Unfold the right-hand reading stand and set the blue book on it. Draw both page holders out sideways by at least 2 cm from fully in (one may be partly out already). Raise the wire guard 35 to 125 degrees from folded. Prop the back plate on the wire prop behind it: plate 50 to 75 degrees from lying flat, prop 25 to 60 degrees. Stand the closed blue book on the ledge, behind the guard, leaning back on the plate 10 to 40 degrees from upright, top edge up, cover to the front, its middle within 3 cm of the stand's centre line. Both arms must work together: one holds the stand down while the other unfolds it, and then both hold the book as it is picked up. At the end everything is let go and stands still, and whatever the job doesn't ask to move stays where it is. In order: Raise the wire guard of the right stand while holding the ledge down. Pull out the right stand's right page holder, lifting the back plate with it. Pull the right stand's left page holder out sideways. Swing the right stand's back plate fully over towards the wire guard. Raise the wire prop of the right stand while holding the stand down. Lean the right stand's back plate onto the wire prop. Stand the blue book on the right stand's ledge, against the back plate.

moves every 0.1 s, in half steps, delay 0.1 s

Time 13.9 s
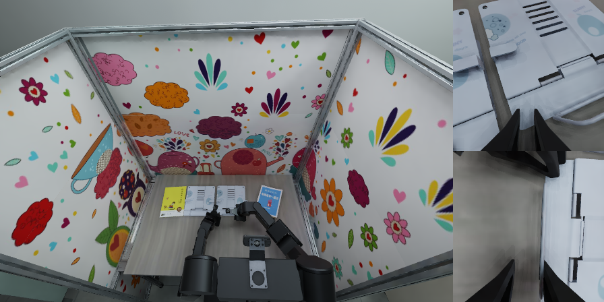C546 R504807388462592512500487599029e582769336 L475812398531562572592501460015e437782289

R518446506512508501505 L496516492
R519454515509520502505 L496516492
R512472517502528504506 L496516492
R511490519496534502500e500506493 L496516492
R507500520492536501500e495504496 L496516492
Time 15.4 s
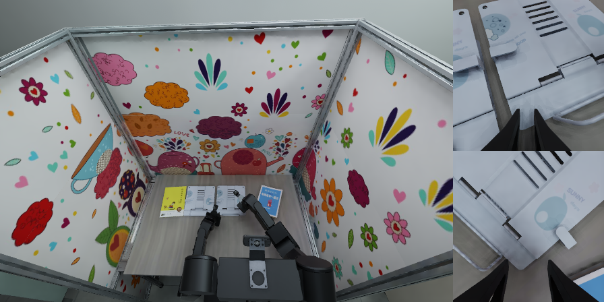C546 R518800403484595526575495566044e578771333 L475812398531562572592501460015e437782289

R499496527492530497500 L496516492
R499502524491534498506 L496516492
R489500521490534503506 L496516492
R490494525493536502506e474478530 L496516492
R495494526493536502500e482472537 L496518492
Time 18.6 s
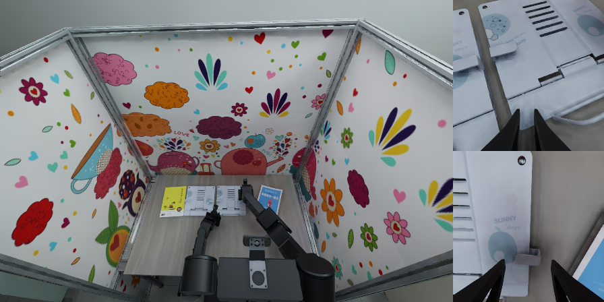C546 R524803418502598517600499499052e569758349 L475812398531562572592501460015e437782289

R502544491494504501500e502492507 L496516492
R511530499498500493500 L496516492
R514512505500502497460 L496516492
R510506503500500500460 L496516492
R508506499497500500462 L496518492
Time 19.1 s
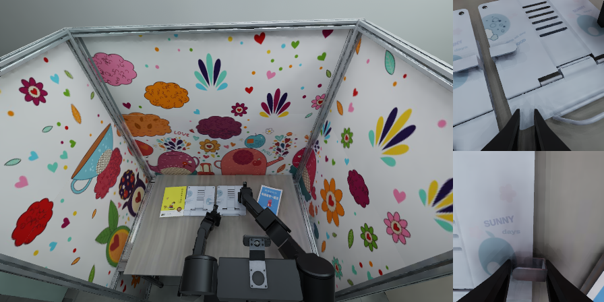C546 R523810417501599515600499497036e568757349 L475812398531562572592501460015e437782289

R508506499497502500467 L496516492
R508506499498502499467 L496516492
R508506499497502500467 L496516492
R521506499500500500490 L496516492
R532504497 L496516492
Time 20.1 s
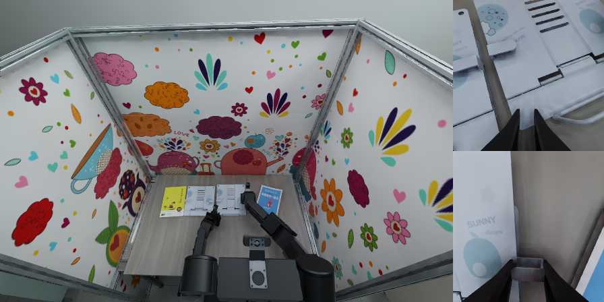C546 R527808417501594535600500496033e576762344 L475812398531562572592501460015e437782289

R507478485540498498490 L496516492
R508482483540498498490 L496516492
R509484482540498498490 L496516492
R507484480538498496490 L496516492
R509486479538498496490 L496516492
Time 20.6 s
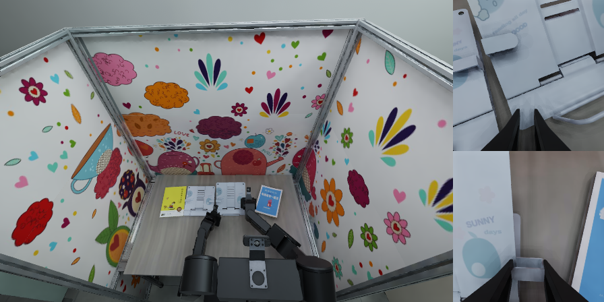C546 R527803415502576565600501496033e580771333 L475812398531562572592501460015e437782289

R510488477538498496490 L496516492
R510490475538500496490 L496516492
R510492475538500496490 L496516492
R508496473536500495490 L496516492
R509498472535500497490 L496516492
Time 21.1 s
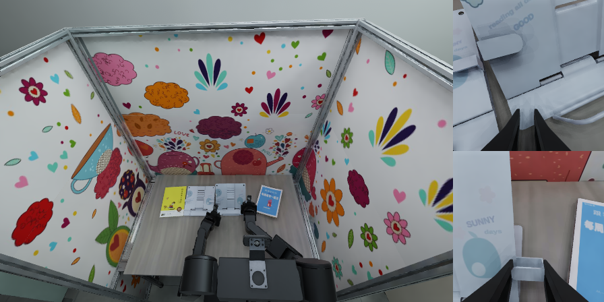C546 R527799411503548588600501496033e580778321 L475812398531562572592501460015e437782289

R509500472535500497490 L496516492
R509504472535500497490 L496516492
R506506472535500497490 L496516492
R504514472532500497490 L496496495
R504518472531500499490 L496476499496498499500
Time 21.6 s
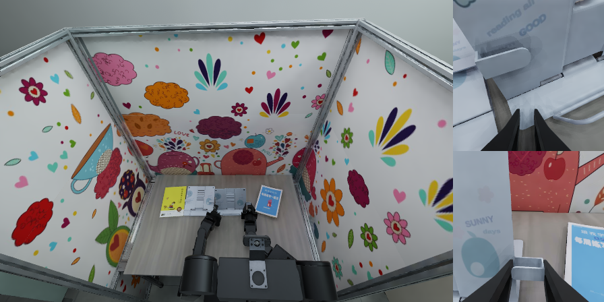C546 R528796406502512599600500498033e580782310 L476812397531563572591501459015e438782288

R503520482514502498490 L495454494505488496512
R505520491 L493436492515482494512
R504516495 L500432493516486495508
R506516495 L495422514524484495517
R506516495 L489420524528480496516
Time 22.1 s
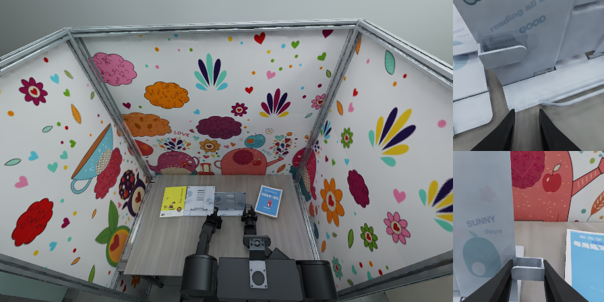C546 R527797404502501600600501498033e579784306 L476810392526564572594499467026e441783283

R505516496 L495432516524482495509
R506516495 L495444514520490497500
R505514496 L491446518520490497516
R504512495 L487446520521488499516
R502510497 L493446520520488497510
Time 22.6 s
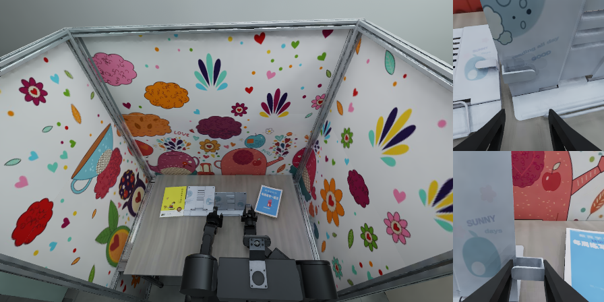C546 R527797404503502600600501497033e578784306 L476802394517554582598500479051e447785279

R502508497 L494448518520490497500
R502508497 L493444520521490496500
R502506497 L491450515517492498500
R502506497 L489456514513494500500
R502506497 L489460514510496500500
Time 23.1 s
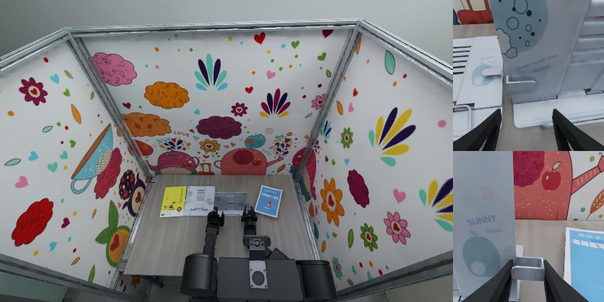C546 R527798404503502600600500497033e578784306 L476800395513548587599499485056e451786278

R502506497 L489460514510498500500
R502506497 L489460514510498500500
R502506497 L488460516511498499500
R502506497 L490468513510498500500
R502506497 L494478511506498499500
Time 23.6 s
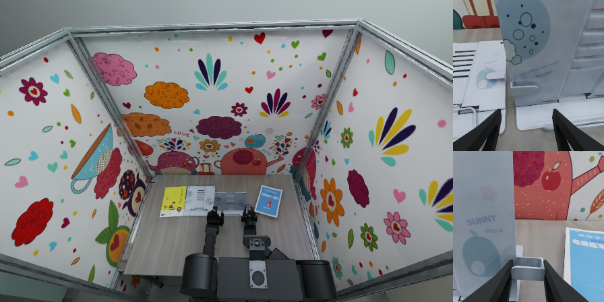C546 R527798404503502600600500497033e578784306 L475797395512546588599500487056e452786278

R502506497 L497484508
R501506498 L498490506
R502506497 L499498502
R502506497
R502506497
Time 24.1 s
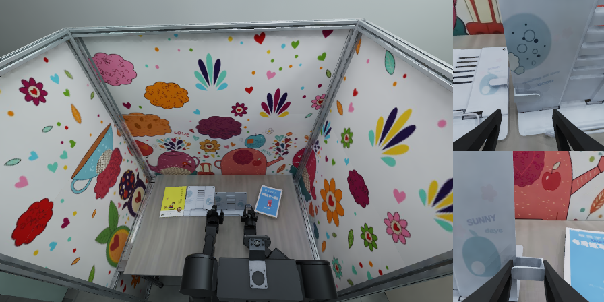C546 R528798404503502600600500497033e578784306 L475795396512544589599500487056e452786278

R501506498
R502506497 L500510520500504500500
R502506497 L501520538
R502506497 L497526543499504502500
R502506497 L498532532
R502506497 L497526513
R502506497 L499518504
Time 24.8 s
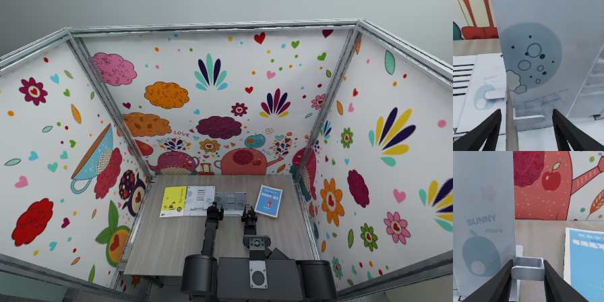C546 R528798404503502600600500497033e578784306 L475796404513542590599499486056e451786285

R502506497 L491510498
R502506497 L483512499
R502506497 L473512499
R502506497 L463512499
R501506498 L463510499
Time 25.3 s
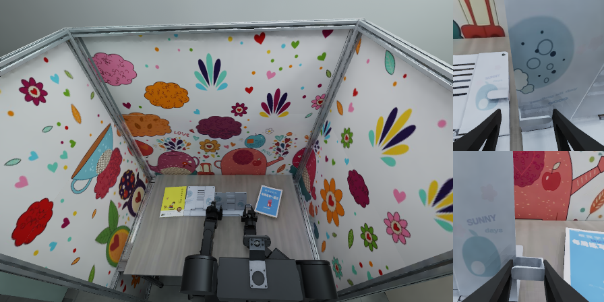C546 R528798404503502600600500497033e578784306 L473797404515542589599499485057e449785286

R501506498 L464510498
R501506498 L468510498
R502506497 L477512497
R502506497 L480512497
R501506498 L478512496
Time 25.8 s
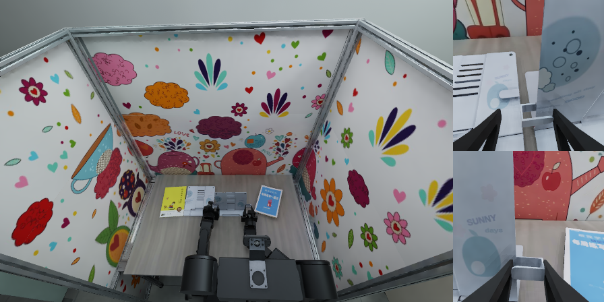C546 R528798404503502600600500497033e578784306 L469797404515542589599499484057e446785286

R502506497 L472512496
R502506497 L471512498
R501506498 L477512497
R501506498 L484512495
R501506498 L488512496
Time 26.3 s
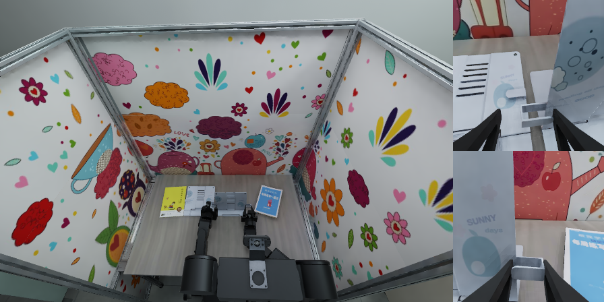C546 R528798404503502600600500497033e578784306 L466796405515542589599499484057e444784285

R502506497 L490512497
R502506497 L490512497
R502506497 L491512495
R501506498 L491512495
R502506497 L494510495
R502506497 L494510495
R501506498 L495510496
R501506498 L495510496
R502506497 L495510496
R501506498 L495508496
R501506498 L495508496
R501506498 L495506496
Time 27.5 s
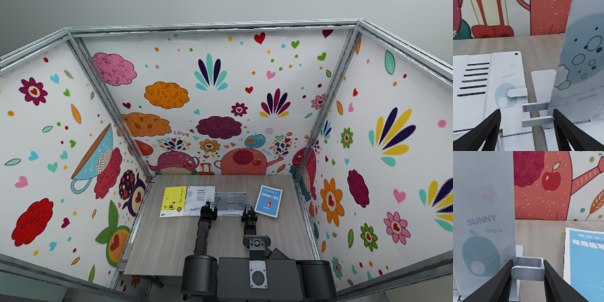C546 R528798404503502600600500497033e578784306 L465797405515542589599499484058e444784285

R501506498 L497504498
R501506498 L497500500
R502506497
R501506498
R501506498 L503482477497502500500
R501506498 L507466452496502502500
R502506497 L518432461491512505500
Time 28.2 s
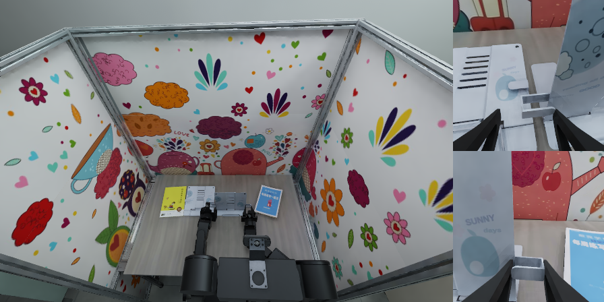C546 R527798404503502600600499497033e578784306 L464799401514547587599500485058e443784285

R502506497 L541400489485524506500
R502506497 L539394522503518502500
R502506497 L542392527503518502500
R504506498 L552414507484524505500
R502506497 L554388519490530507500
